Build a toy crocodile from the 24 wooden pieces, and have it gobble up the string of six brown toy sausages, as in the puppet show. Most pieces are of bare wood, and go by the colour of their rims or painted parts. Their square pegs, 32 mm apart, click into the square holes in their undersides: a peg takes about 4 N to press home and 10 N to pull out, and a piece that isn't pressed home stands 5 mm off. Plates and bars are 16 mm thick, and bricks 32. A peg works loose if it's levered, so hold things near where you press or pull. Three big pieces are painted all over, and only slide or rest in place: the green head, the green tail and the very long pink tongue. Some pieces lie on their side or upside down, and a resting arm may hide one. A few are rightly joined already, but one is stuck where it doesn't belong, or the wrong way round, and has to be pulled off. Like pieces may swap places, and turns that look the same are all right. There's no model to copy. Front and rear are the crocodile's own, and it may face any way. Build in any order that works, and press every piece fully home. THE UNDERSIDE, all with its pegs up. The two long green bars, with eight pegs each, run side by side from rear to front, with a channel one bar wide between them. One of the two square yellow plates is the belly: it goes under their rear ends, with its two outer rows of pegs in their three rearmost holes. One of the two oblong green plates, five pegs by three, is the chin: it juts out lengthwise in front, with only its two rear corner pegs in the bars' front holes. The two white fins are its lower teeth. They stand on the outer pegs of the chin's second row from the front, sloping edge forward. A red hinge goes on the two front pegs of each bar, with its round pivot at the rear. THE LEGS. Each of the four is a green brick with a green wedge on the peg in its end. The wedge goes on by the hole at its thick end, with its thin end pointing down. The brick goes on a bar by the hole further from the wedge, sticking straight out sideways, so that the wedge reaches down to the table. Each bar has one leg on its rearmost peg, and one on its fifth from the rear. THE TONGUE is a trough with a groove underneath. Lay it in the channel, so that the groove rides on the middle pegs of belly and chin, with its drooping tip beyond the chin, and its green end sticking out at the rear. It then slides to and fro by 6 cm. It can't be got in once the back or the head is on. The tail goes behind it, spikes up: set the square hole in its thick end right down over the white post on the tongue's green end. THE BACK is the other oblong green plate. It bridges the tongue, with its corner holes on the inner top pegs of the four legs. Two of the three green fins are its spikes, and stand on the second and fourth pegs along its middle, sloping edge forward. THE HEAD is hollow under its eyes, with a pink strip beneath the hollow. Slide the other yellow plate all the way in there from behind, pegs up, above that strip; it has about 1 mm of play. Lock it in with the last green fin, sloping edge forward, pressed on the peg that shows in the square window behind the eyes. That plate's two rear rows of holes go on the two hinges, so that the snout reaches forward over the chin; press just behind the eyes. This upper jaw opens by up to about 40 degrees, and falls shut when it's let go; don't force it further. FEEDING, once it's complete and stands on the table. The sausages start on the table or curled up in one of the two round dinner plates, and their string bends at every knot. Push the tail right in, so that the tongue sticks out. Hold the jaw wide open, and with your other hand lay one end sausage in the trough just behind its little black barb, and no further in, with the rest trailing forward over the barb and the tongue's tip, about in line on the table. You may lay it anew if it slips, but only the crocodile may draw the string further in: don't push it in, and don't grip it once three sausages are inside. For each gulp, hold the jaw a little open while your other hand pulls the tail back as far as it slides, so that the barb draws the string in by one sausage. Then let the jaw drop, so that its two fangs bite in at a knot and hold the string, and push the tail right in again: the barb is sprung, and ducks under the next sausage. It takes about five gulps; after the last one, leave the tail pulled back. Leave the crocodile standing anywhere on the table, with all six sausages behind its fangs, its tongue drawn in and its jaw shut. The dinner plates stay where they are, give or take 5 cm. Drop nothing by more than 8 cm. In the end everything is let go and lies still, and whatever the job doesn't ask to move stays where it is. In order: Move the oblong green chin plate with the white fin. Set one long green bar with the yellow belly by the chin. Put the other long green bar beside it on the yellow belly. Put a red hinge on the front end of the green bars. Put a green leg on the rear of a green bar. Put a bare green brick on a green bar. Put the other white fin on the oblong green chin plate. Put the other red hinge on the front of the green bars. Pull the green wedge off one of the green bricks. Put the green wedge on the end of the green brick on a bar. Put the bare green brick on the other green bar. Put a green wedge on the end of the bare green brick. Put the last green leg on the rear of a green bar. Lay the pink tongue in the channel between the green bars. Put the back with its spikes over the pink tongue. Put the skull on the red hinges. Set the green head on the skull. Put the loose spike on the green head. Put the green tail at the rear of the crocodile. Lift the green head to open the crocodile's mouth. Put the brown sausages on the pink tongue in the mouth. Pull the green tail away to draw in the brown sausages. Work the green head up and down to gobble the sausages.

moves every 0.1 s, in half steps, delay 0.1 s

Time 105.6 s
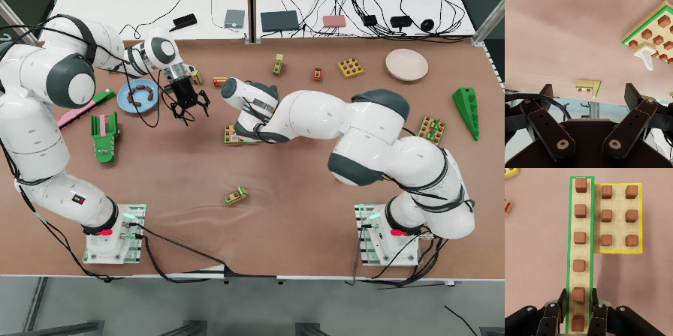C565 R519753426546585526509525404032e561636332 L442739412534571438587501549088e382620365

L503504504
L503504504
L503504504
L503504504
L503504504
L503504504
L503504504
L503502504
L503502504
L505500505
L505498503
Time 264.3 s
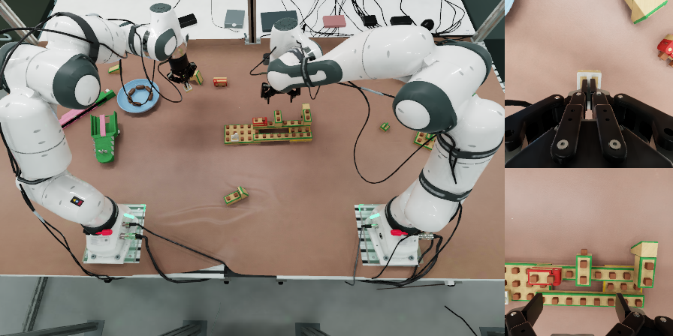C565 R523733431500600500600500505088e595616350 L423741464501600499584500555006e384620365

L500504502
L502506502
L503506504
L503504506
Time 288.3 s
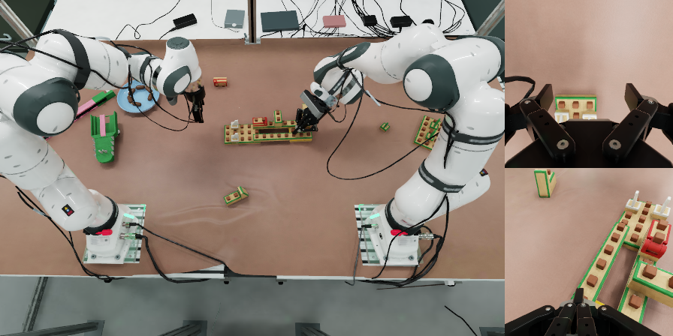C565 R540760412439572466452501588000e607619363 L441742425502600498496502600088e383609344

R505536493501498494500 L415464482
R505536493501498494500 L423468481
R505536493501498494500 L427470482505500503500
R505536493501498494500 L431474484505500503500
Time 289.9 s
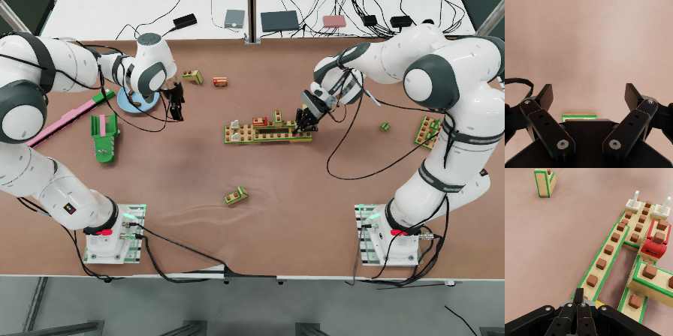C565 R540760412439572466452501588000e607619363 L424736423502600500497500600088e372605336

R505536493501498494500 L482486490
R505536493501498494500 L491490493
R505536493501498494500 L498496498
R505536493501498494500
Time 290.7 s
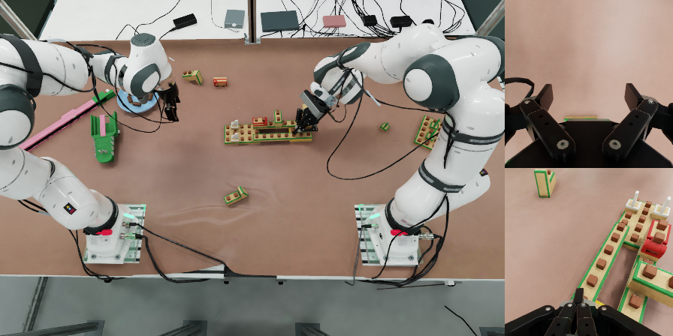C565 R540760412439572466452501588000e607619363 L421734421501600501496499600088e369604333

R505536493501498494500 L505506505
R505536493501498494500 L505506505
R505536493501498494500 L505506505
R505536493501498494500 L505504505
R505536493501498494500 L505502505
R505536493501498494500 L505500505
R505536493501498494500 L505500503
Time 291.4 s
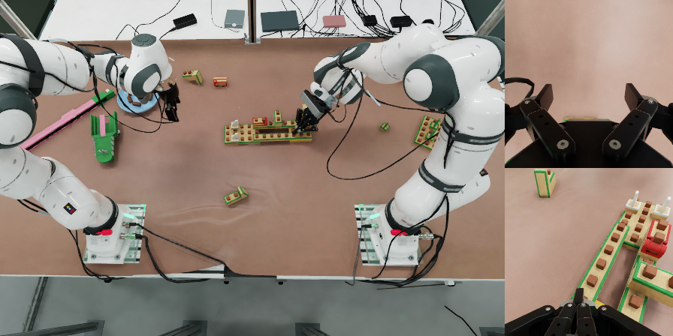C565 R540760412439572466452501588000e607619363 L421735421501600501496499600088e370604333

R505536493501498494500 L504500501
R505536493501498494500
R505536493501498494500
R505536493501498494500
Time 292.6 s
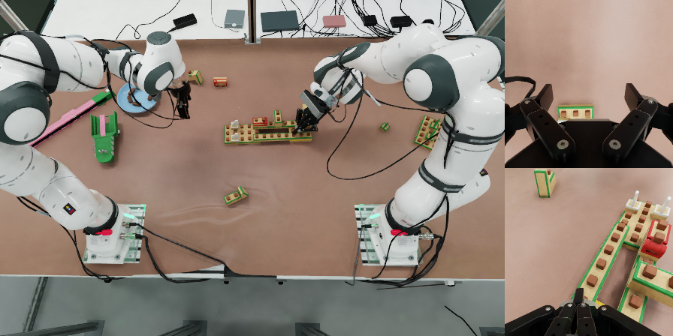C565 R540760412439572466452501588000e607619363 L439735426500600504497496600088e380608340

R505536493501498494500 L732588515492500501500e648590600
R505536493501498494500 L702586502492498499500e629590581
R505536493501498494500 L645566500492498499500e591572558
R505536493501498494500 L579534505493496497500e551544533
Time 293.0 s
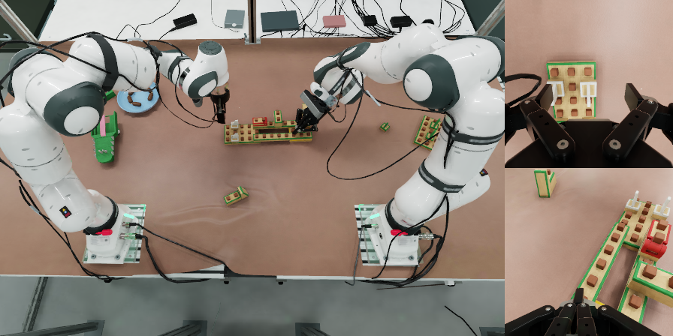C565 R540760412439572466452501588000e607619363 L471748425499600502498498600088e397618351

R505536493501498494500 L530508510493496497500
R505536493501498494500 L504488512495496497500
R505536493501498494500 L495482505495496497500
R505536493501498494500 L494484503495498497500
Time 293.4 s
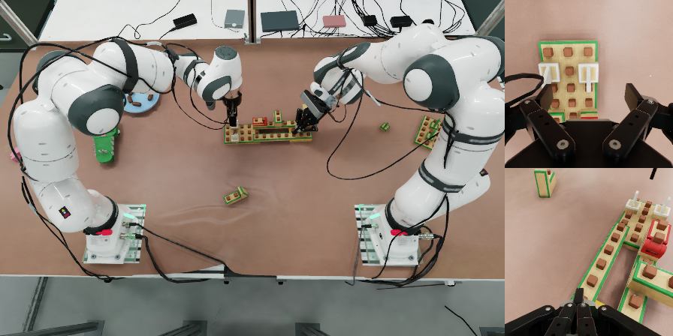C565 R540760412439572466452501588000e607619363 L476751426498600502498498600088e402623355

R505536493501498494500 L494488499495498497500
R505536493501498494500 L494488499
R505536493501498494500 L493490497
R505536493501498494500 L495492497
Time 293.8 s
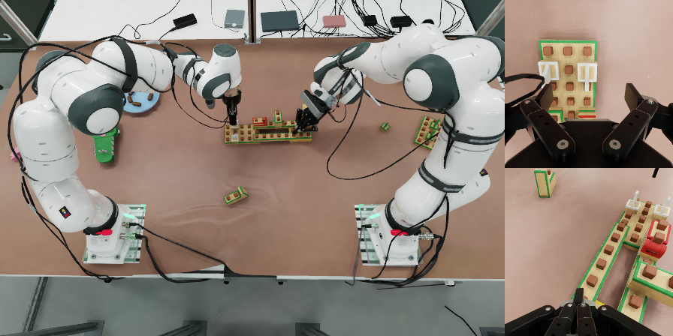C565 R540760412439572466452501588000e607619363 L476750427499600500495500600088e402622355

R505536493501498494500 L495494497
R505536493501498494500 L497498496
R505536493501498494500 L495500497
R505536493501498494500 L495502497
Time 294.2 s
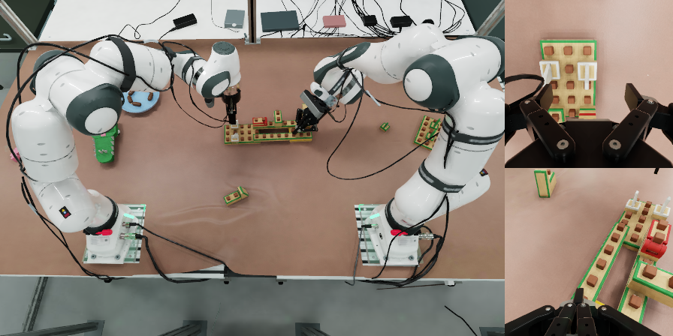C565 R540760412439572466452501588000e607619363 L476749427500600500497500600088e401622354

R505536493501498494500 L495504497
R505536493501498494500 L497502496
R505536493501498494500
R505536493501498494500
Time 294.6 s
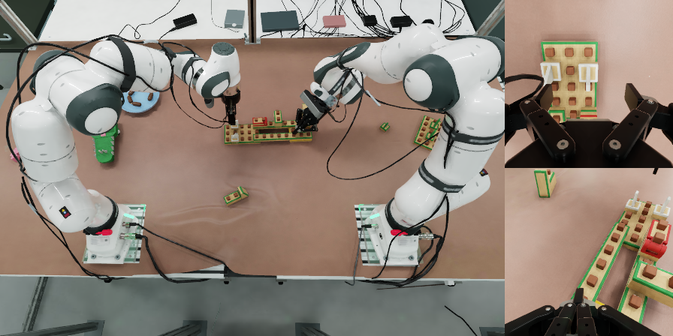C565 R540760412439572466452501588000e607619363 L475749426499600499497501600088e401622354

R505536493501498494500
R505536493501498494500
R505536493501498494500
R505536493501498494500
R505536493501498494500
R505536493501498494500 L502516502502500500460
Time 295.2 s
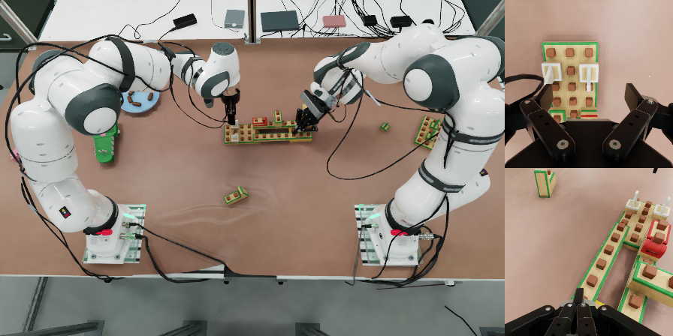C565 R540760412439572466452501588000e607619363 L475749426500600500497500600088e401622354

R505536493501498494500 L502528502500500500460
R505536493501498494500 L502540502500500500460
R505536493501498494500 L502548502500500500460
R505536493501498494500 L507556505500500500460
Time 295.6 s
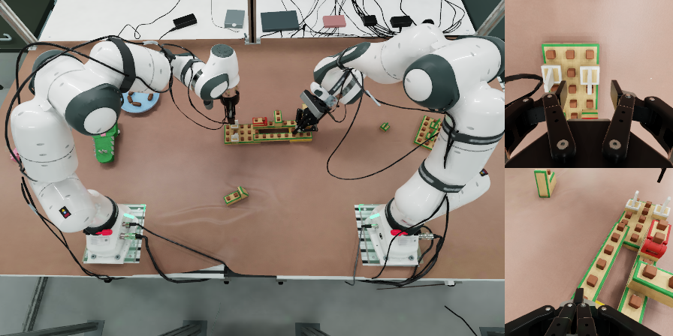C565 R540760412439572466452501588000e607619363 L474751425500600500497500600046e401622354

R505536493501498494500 L509560507500500500467
R505536493501498494500 L509562507500500500481
R505536493501498494500 L511562508500500500495
R505536493501498494500 L511552507
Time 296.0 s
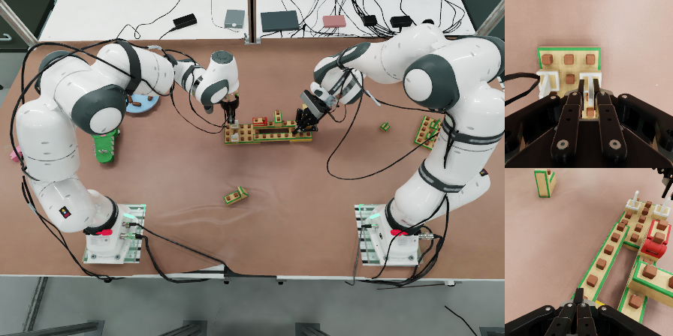C565 R540760412439572466452501588000e607619363 L474758425500600500496500600013e403624356

R505536493501498494500 L511544507
R505536493501498494500 L513536506
R505536493501498494500 L513530506
R505536493501498494500 L511532505
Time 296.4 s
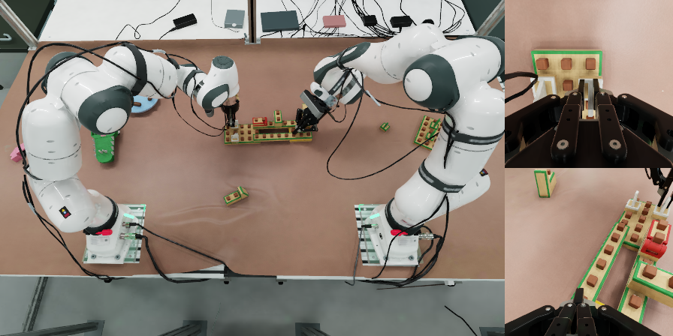C565 R540760412439572466452501588000e607619363 L473762425500600500496500600013e405626357

R505536493501498494500 L511534505
R505536493501498494500 L508538503498502502500
R505536493501498494500 L506542499
R505536493501498494500 L504546499496502503500
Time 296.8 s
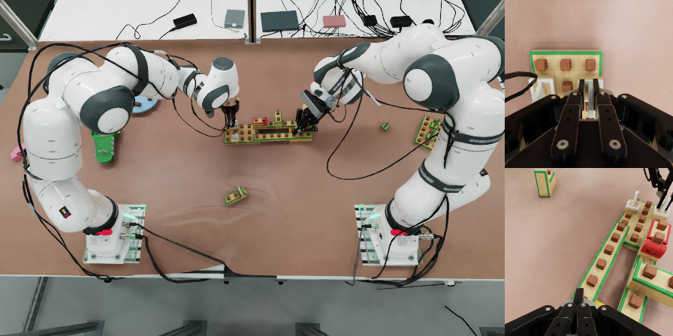C565 R540760412439572466452501588000e607619363 L473763425500600500496500600013e405626358

R505536493501498494500 L504552497
R505536493501498494500 L501554496495500505500
R505536493501498494500 L501558496495500505500
R505536493501498494500 L502558502495500505500
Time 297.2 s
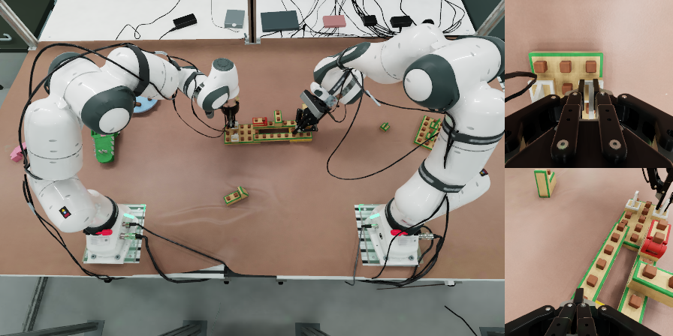C565 R540760412439572466452501588000e607619363 L473764425500600500497500600013e405626358

R505536493501498494500 L501556508495500505500
R505536493501498494500 L496556499495500505500
R505536493501498494500 L490558489495500505500
R505536493501498494500 L501558490495500505500
R505536493501498494500 L511558490495500505500
R505536493501498494500 L511536494496500503500
R505536493501498494500 L514514498
R505536493501498494500 L515492504498500500500
R505536493501498494500 L515470508
R505536493501498494500 L499440506500500500540
R505536493501498494500 L478414503500500500540
R505536493501498494500 L447416497498500500540
R505536493501498494500 L420430491498500502540
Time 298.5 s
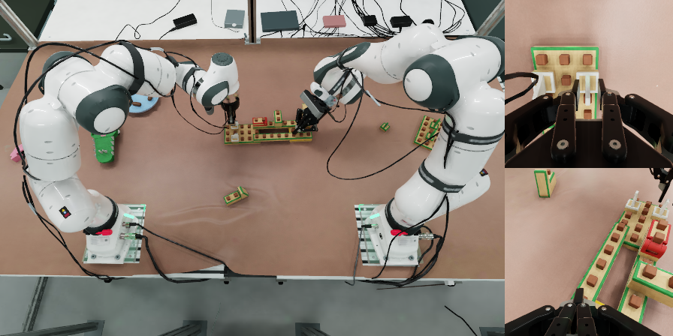C565 R540760412439572466452501588000e607619363 L473755427501600501496499600037e402623355

R505536493501498494500 L403448486498500502540
R505536493501498494500 L396460482498502502538
R505536493501498494500 L398464480498502502526
R505536493501498494500 L405464483498502502515
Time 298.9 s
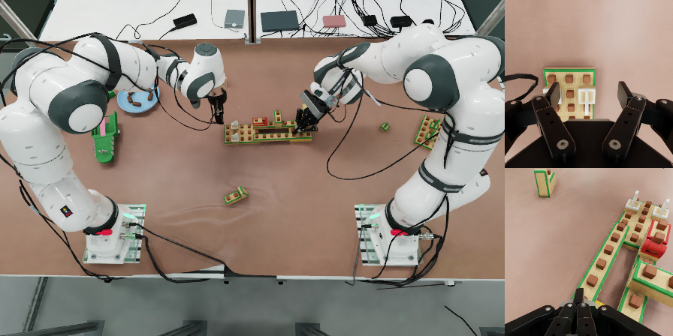C565 R540760412439572466452501588000e607619363 L459748426500600500496500600085e393616351

R505536493501498494500 L407462485
R505536493501498494500 L407462485
R505536493501498494500 L409460485
R505536493501498494500 L407460485
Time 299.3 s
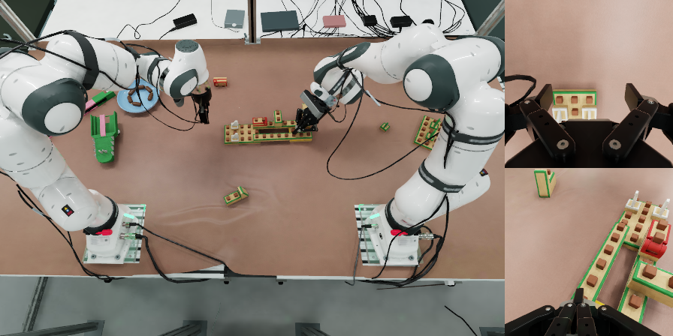C565 R540760412439572466452501588000e607619363 L445743424500600500496500600088e385611345

R505536493501498494500 L407458487
R505536493501498494500 L411460488
R505536493501498494500 L432466491
R505536493501498494500 L442470492
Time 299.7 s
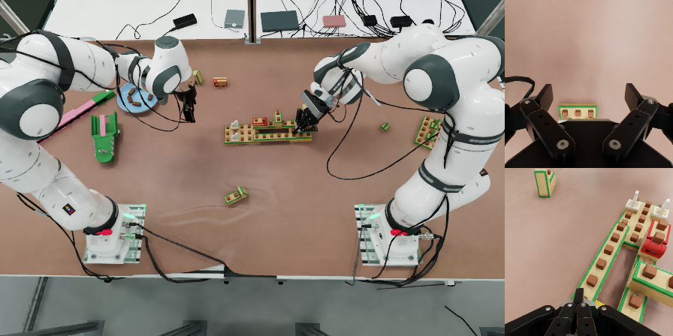C565 R540760412439572466452501588000e607619363 L433738423501600500496500600088e378607340

R505536493501498494500 L451474493
R505536493501498494500 L453478497
R505536493501498494500 L456480500
R505536493501498494500 L460480502
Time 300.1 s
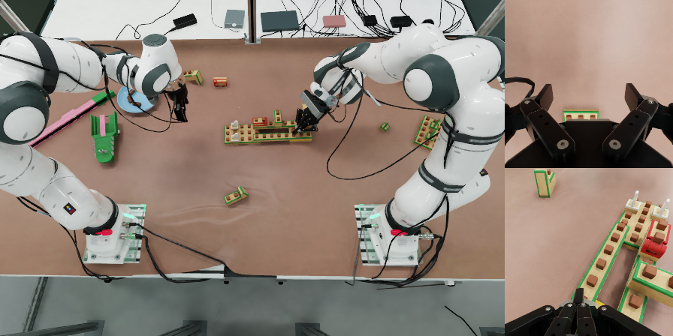C565 R540760412439572466452501588000e607619363 L427736421502600499496501600088e373605336

R505536493501498494500 L464480503
R505536493501498494500 L466482503
R505536493501498494500 L468482505503502506500
R505536493501498494500 L468482505503502506500
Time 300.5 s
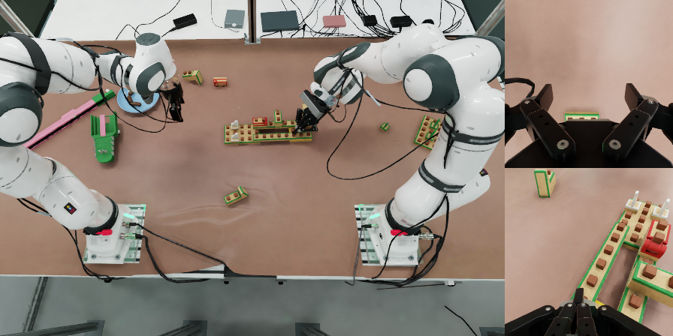C565 R540760412439572466452501588000e607619363 L424735421503600499495501600088e371605334

R505536493501498494500 L469482506503502506500
R505536493501498494500 L473484506503504506500
R505536493501498494500 L477486507501504506500
R505536493501498494500 L481488507501504508500
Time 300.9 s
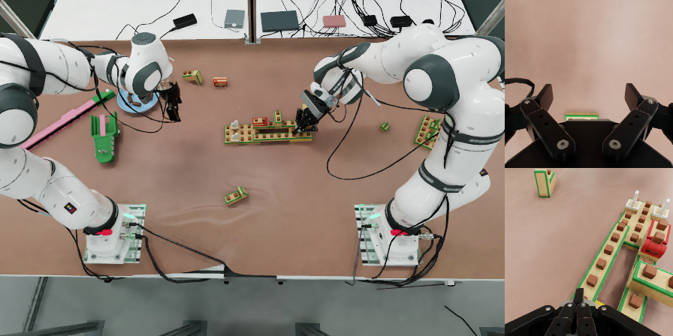C565 R540760412439572466452501588000e607619363 L422734421503600499495501600088e370604333

R505536493501498494500 L485490508501504508500
R505536493501498494500 L485490510503504508500
R505536493501498494500 L487490510503504508500
R505536493501498494500 L489490510503502506500
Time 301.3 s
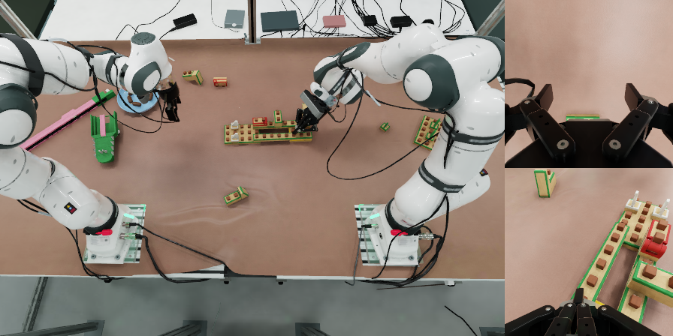C565 R540760412439572466452501588000e607619363 L421734421502600499497501600088e369604333

R505536493501498494500 L493490507
R505536493501498494500 L497492507
R505536493501498494500 L501496506
R505536493501498494500 L503500504
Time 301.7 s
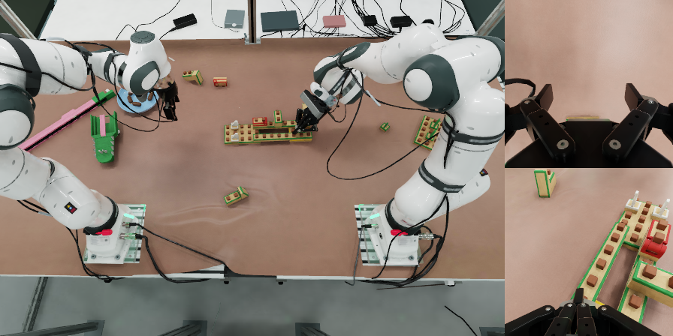C565 R540760412439572466452501588000e607619363 L420732421500600500498500600088e369604332

R505536493501498494500 L505502503
R505536493501498494500 L504504501
R505536493501498494500 L504504501
R505536493501498494500 L502504502
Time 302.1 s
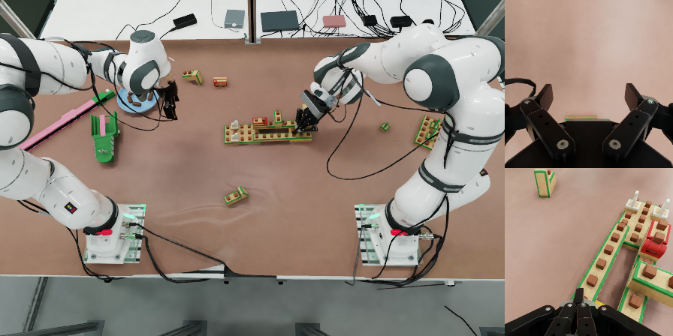C565 R540760412439572466452501588000e607619363 L420732421500600500497500600088e369604332

R505536493501498494500 L502504502
R505536493501498494500 L502504502
R505536493501498494500 L502504502
R505536493501498494500 L502504502
R505536493501498494500 L502504502
R505536493501498494500 L502504502
R505536493501498494500 L502504502
R505536493501498494500 L502504502
R505536493501498494500 L502502502
R505536493501498494500
R505536493501498494500
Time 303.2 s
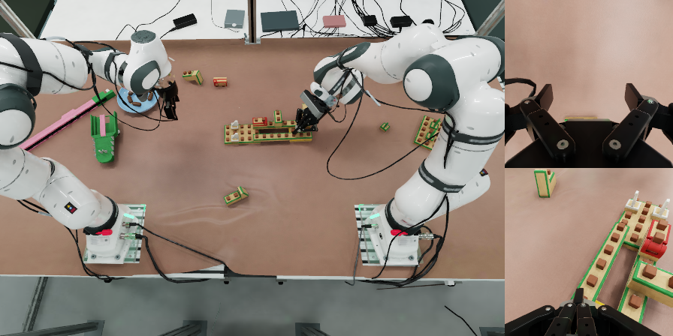C565 R540760412439572466452501588000e607619363 L420733422500600500497500600088e369604333

R505536493501498494500
R505536493501498494500
R505536493501498494500
R503510495501500496500
R500486500500500500500
R515450508
R531414516
R543374518500500500540
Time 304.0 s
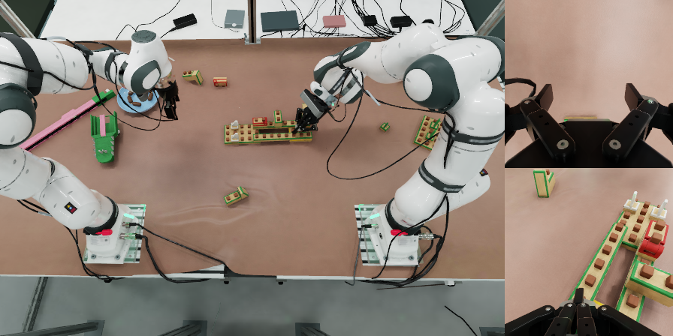C565 R540758414438571467452499588000e609618361 L420733422500600500497500600088e369604333

R555342514498500498540
R547372501497498496540
R535414487497498494540
R525460474497498492540
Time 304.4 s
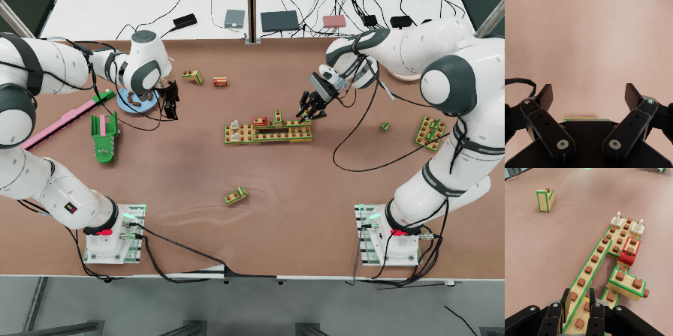C565 R544740420436570469453496588039e613613355 L420733422500600500497500600088e369604333

R520492467495496491540
R520502467493496491537
R518500471495496491524
R513494478495498493512
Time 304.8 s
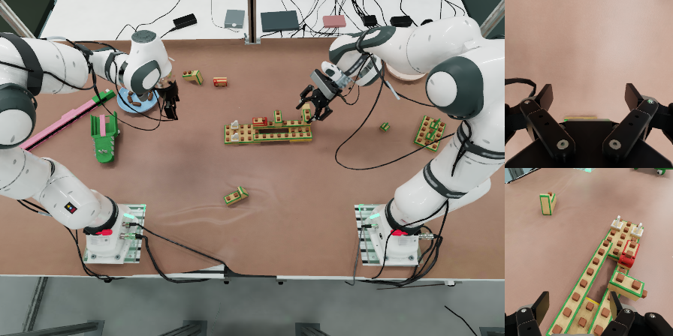C565 R546740417438571467452499588088e614611353 L420733422500600500497500600088e369604333

R508490487
R503488492
R501490496
R500494498
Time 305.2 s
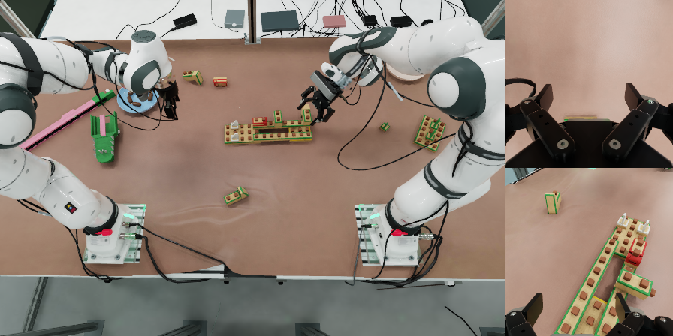C565 R547739416439572466452501588088e614611352 L420733422500600500497500600088e369604333

hold
hold
hold
hold
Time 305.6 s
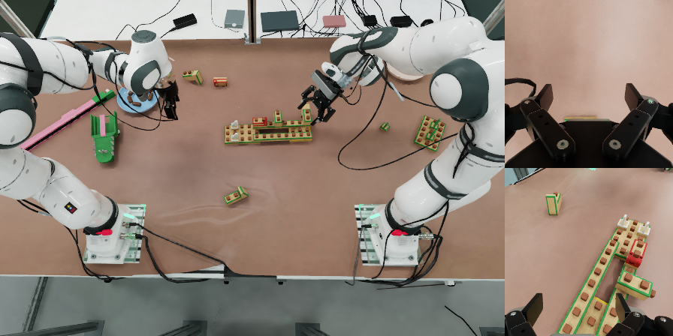C565 R547738415439572466452501588088e615610351 L420733422500600500497500600088e370604333

R500502502
R498502502
R498502502
R498502502
R501502504
R501502504
R501502504
R501502504
R501502504
R501502504
R501502504 L502498502e502500502
R498502502 L508498515500506500500e510502511
L517494534500516502500e520506523
L527492559500526502500e532512542
L534496586501538506500e549520564
L542506611499548508500e565530586
L551516630499556510500e578542606
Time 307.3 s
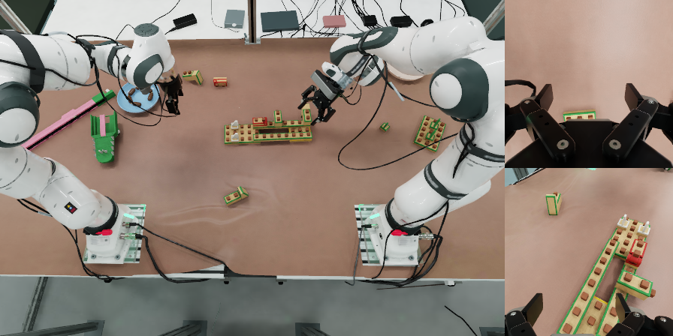C565 R547738415439572466452501588088e615610351 L425728429500600503511497599088e373606337

L559528643497564510500e588556621
L566538652497568510500e589570631
L571546656497574510500e588584637
L575554657495576509500e584598639
